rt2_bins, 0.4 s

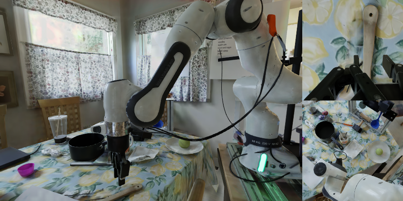R 519 294 70, 2 2 -100, -76 65 0, 45. Camera 262 710 423, 30 -94 -16, -95 -30 -2

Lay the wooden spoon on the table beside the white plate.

0 128 128 129 129 128 128 124
